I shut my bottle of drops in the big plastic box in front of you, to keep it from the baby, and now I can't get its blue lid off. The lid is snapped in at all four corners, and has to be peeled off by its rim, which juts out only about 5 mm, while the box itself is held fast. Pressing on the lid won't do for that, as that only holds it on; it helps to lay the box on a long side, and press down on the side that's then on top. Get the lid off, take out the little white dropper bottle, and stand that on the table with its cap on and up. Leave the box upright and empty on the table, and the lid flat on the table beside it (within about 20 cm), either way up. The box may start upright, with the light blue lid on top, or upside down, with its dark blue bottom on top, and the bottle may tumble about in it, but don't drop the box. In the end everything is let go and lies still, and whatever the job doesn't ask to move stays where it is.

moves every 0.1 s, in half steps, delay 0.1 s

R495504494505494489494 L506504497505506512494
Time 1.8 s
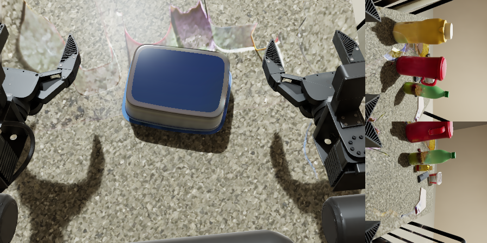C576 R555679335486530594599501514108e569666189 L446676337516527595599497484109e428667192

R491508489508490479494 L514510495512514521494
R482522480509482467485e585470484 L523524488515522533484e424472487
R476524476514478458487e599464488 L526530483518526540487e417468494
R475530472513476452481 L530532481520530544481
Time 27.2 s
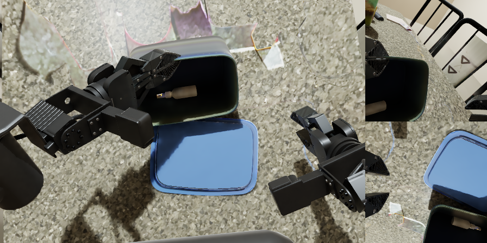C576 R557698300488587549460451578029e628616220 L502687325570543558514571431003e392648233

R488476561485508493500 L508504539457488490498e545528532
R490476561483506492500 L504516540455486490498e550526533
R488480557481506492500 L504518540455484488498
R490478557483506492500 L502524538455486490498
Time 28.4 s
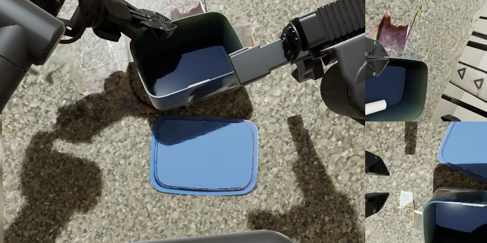C576 R554690324510598516464489593029e607635253 L501703345578562510534473410003e419649262

R497498514491502495500 L505494493529502511498
R496496519491500493500e486468544 L509520505504504500498
R496494517493500495500e492460541 L499540530
R504490518495502494500 L502532536
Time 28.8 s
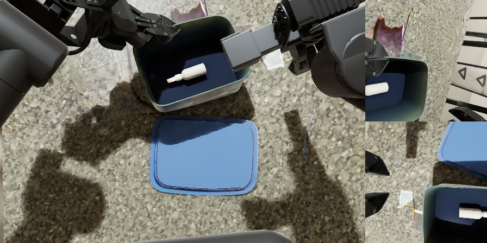C576 R553690326513599509465496593029e604633259 L501704345575564518534488407003e416651258

R501496514496502496500 L503522526
R499500508496500496500 L499518512
Re501476514 L500508504
Re505478510 L500506500
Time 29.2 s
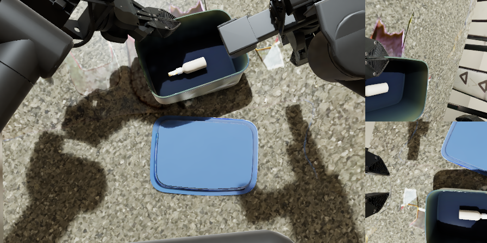C576 R553689329516599506466499594029e602629263 L502707349575563519534488407003e420651261

R504498502 L498506498
L498506498
L498506498
L498506498
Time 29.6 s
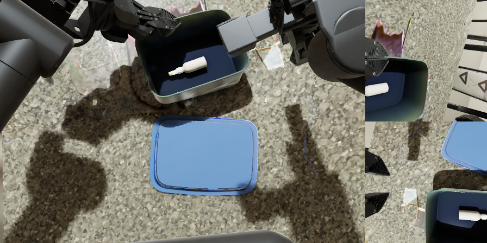C576 R553689329516598507465499594029e603627264 L502707349575563519533488407003e420651261

L498506498
L498506498
L498504498
L498504498
L500504498
L498502500500500500526
L498500500500500500526
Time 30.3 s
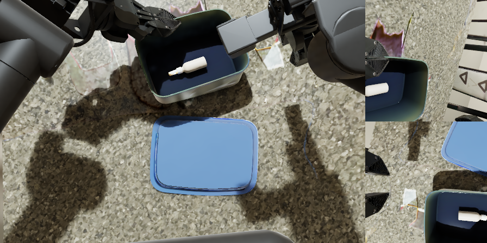C576 R553689329516598506465500594029e603627264 L502708349575564518533488407005e420650261

L490476499502500500520
Re507470509 L481452496502500500508
Re509464513 L473438495
R504494504 L469436493502498496500
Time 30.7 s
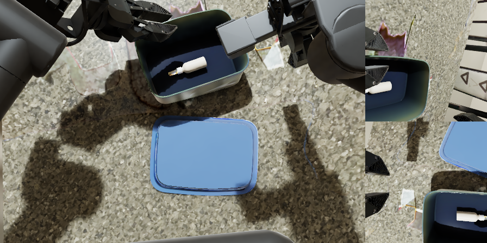C576 R553689329516599506465500594029e603625265 L498704348574565518534488407027e417650260

R470500503 L459450488503488494500
R438504502 L452466481503482494500
R426504503e454476547 L451478473501480494500
R430508505e455468549 L451478475503480494500
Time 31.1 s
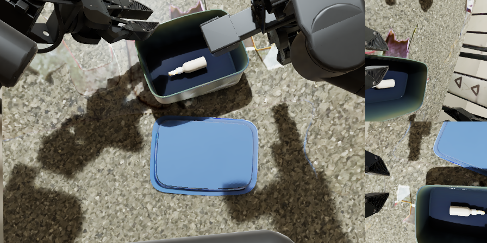C576 R545689329516599506465500594029e598625269 L489696346573563526542488410027e408650253

R437508510 L449478473503478492500
R436514506 L449480473503478494500
R436518504 L447482473503478494500
R438518506e443474536 L449480475503480494500
